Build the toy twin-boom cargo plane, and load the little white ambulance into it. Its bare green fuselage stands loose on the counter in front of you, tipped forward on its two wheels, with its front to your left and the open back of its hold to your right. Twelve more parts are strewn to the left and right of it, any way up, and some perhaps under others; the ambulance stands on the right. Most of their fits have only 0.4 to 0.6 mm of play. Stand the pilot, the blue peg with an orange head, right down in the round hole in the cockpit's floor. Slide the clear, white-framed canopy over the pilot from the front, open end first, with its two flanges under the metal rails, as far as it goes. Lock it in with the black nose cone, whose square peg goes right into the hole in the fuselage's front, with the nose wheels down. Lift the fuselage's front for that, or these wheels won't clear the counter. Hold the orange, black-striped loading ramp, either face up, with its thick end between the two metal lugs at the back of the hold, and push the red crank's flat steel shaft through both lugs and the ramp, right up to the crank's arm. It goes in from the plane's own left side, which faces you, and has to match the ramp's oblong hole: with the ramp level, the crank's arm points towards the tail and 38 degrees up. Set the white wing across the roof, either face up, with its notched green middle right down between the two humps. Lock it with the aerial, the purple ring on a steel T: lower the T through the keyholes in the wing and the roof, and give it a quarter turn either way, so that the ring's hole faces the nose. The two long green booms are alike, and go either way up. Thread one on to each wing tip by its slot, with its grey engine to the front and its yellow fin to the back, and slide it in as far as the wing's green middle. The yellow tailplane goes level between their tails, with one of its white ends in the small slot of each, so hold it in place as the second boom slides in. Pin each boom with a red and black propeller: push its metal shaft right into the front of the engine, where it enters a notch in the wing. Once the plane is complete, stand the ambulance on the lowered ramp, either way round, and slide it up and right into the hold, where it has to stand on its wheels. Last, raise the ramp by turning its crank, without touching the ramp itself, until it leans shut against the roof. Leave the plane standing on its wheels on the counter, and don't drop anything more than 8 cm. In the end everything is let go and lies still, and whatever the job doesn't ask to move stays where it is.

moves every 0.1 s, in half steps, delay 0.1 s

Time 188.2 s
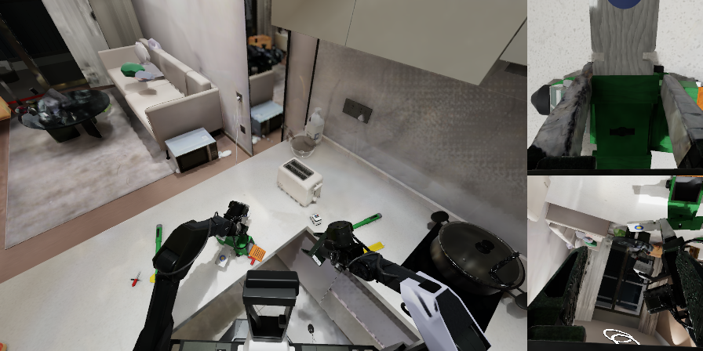C546 R538684349458567561431520430065 L472718385508584554590517461053

L506512502
L510510501
L514506503
L508510504494500498490
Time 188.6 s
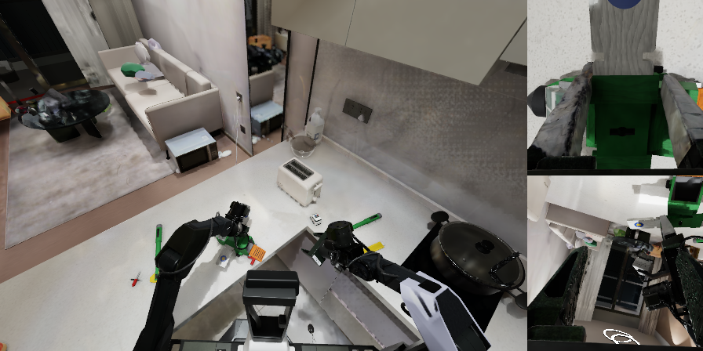C546 R538684349458567561431520430065 L472720385507585553590517461053

L504514506488500495490
L502516506486500493490
L502516508486500493490
L502516508486500493490
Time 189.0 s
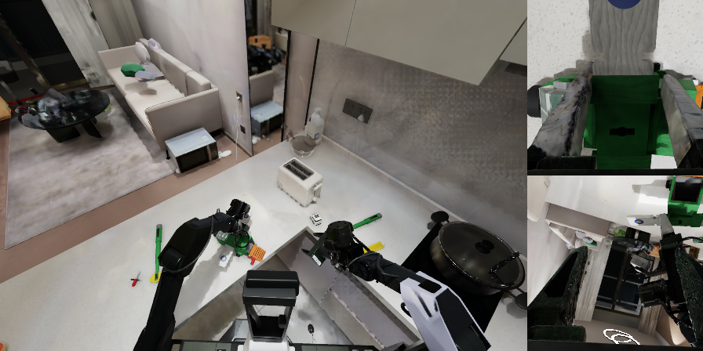C546 R538684349458567561431520430065 L473721386508588546590513459053

L502516508484498493490
L504512508492500494490
L506508508498504496490
L506506506
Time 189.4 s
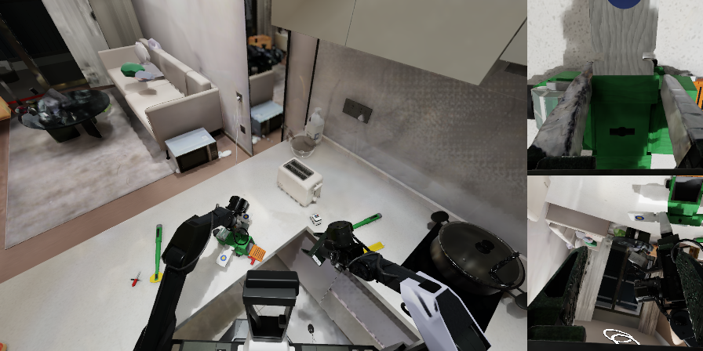C546 R538684349458567561431520430065 L473722386511592538590507458053

L506506506502504498490
L506506506
L506506506502504498490
L504512504496502496490
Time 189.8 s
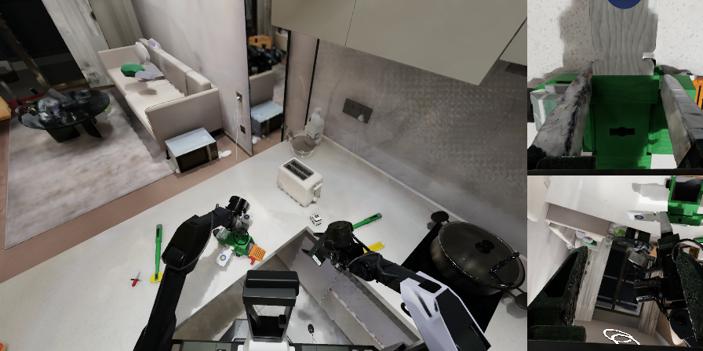C546 R538684349458567561431520430065 L473723386512592538590506456053

L500516504492500494490
L496518504490498495490
L494522504490498497490
L496518504492498498490
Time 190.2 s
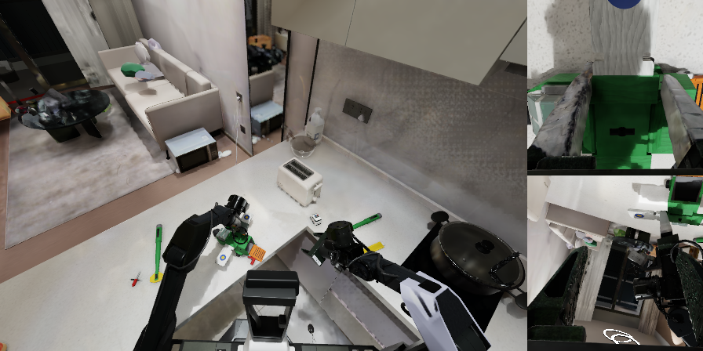C546 R538684349458567561431520430065 L473724386515593534590502456053

L498514502
L498510502
L498510502
L498510502
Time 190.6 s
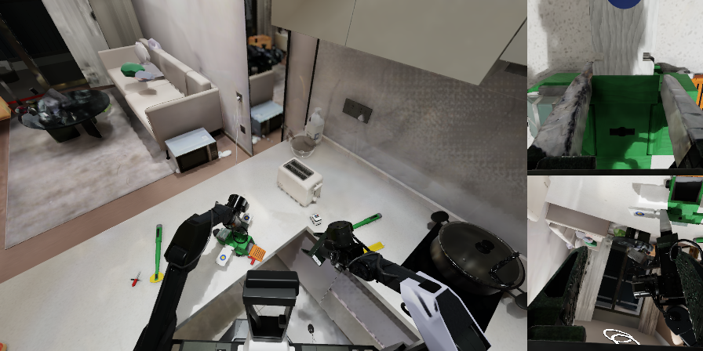C546 R538684349458567561431520430065 L473724386515594532590501456053

L498510502
L498510502
L498508502
L498508502
L498508502
L498508502
L498508502
L498508502
L498508502
L498508502
L500508502
L498508502
L498508502500500500514
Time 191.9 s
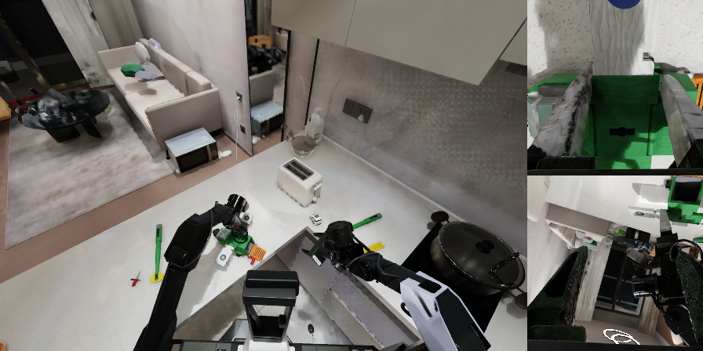C546 R538684349458567561431520430065 L473725386515594532590500456053

L498508502500500500513
L498506500500500500509
L498496492
L500490494
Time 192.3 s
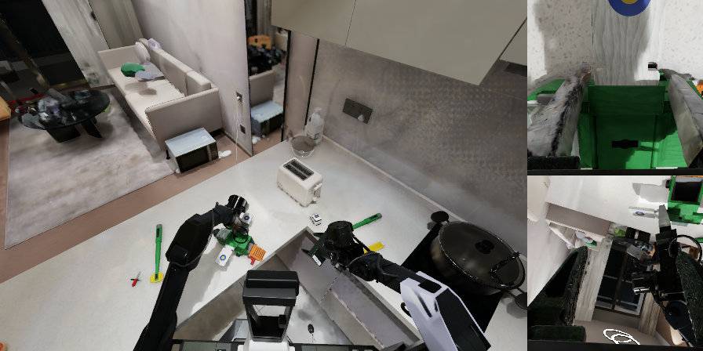C546 R538684349458567561431520430065 L473727387516593532590500456064

L500490498
L500486496
L500486494
L495468490
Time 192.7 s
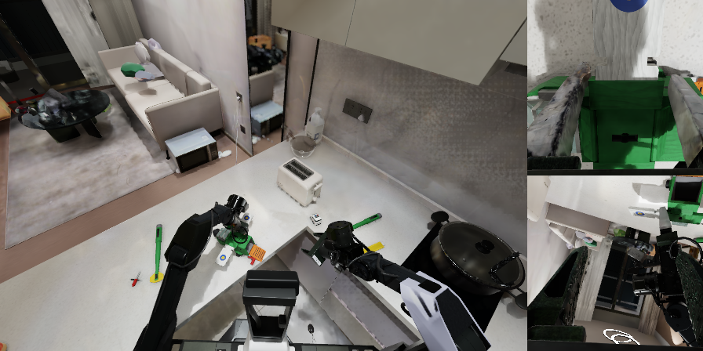C546 R538684349458567561431520430065 L473725386516593532590500456064

L493450488
L475442479498508504500
L459440476496514506500
L426458464492522508500
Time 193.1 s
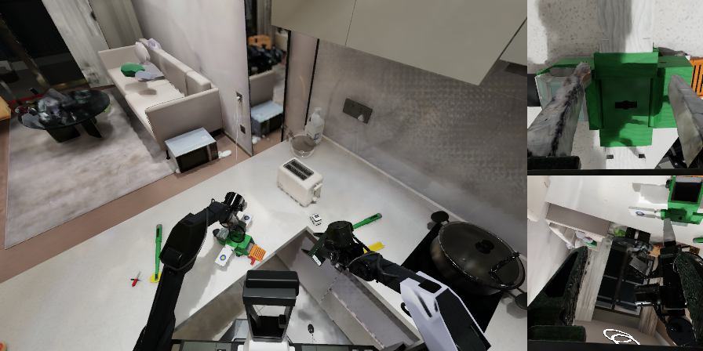C546 R538684349458567561431520430065 L470718382515595529588501452064

L401470460491528511500
L385490449487528515500
L383504449485528515500
L385524447485530515500
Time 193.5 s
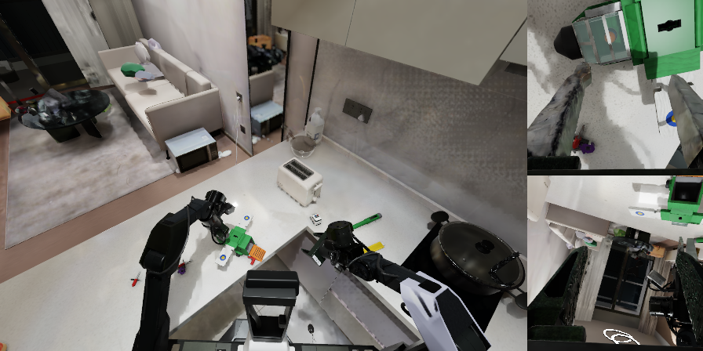C546 R538684349458567561431520430065 L452713374513597520575504434064

L387534451485528515500
L391548450487526515500
L395556452487526515500
L403562454487524515500
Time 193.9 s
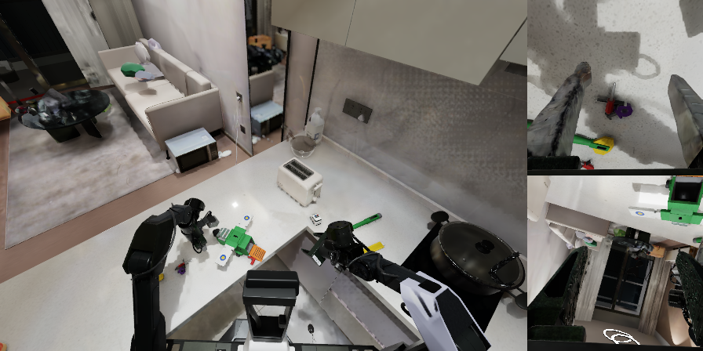C546 R538684349458567561431520430065 L431720365506600508557503418064

L411564459489520513500
L438550472492514508500
L461538478494506506500
L481520491
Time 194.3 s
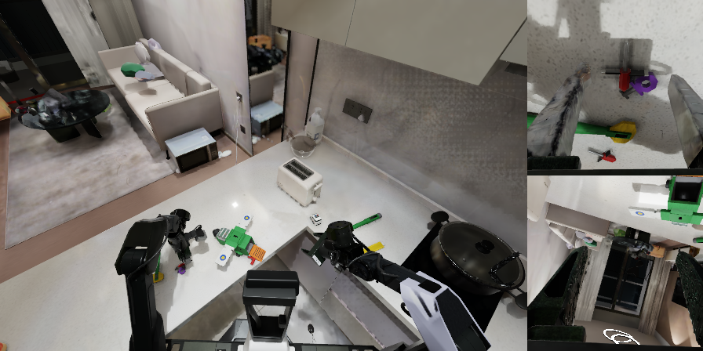C546 R538684349458567561431520430065 L417730358500600502545502411064

L494510494
L496504500
L496504500
L498504500
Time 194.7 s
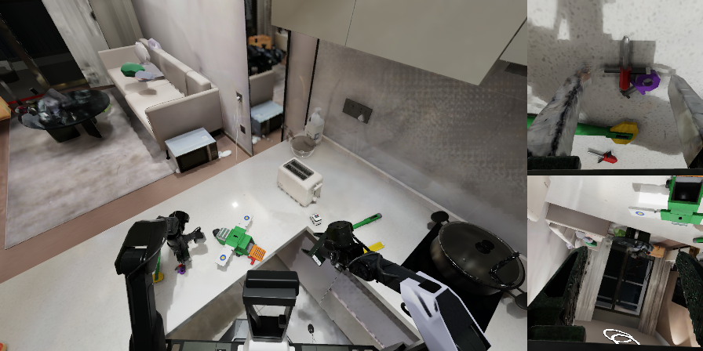C546 R538684349458567561431520430065 L416731357499600501545502411064

L498504498
hold
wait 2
L498500500498500500462
L500500500498500500462
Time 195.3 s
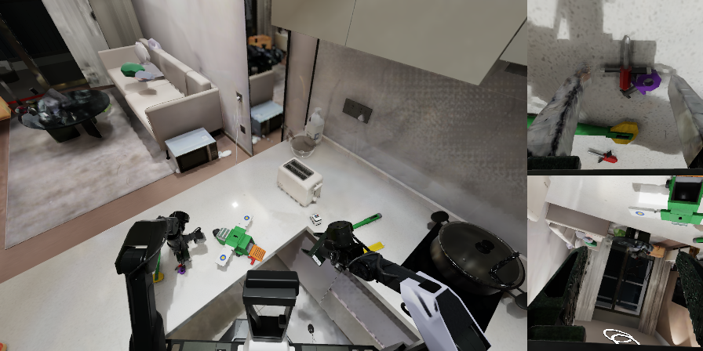C546 R538684349458567561431520430065 L415732357498600501545502411058

L500500500500500500475
L500500500500500500494
hold
hold
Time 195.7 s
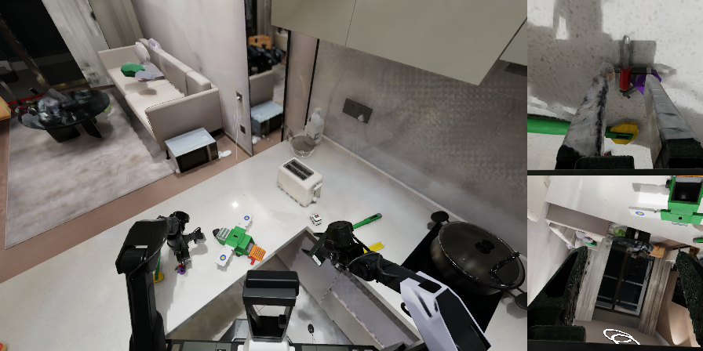C546 R538684349458567561431520430065 L415732357498600501545501411028

hold
L502508500500500498500
L502518498500500496500
L502534498502500496500
L502548494500502496500
L504548494
L502542496
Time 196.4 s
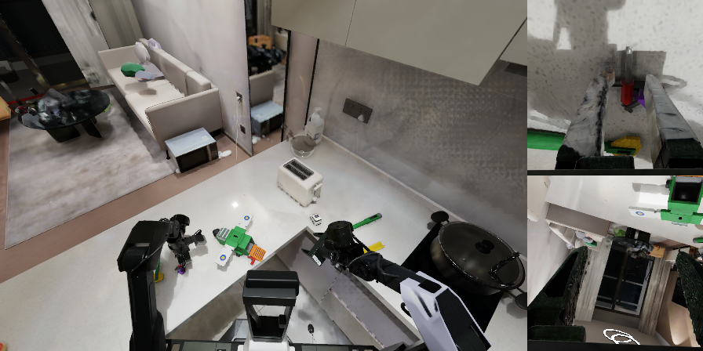C546 R538684349458567561431520430065 L416738357500600502544502410028

L502528498
L502520498
L502510498
L502506498
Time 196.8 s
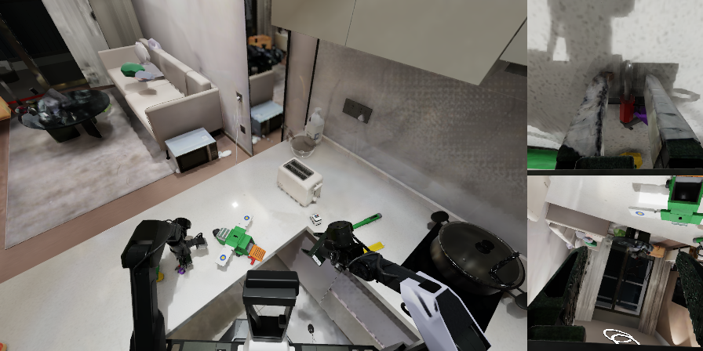C546 R538684349458567561431520430065 L416743357500600502544501410028

L502504498
L502504498
L502504498
L502504498
L502504498
L502504498
L502504498
L502504500
L502504498
L502504500
L502504498
L502504500500500498472
L502504500500500498472
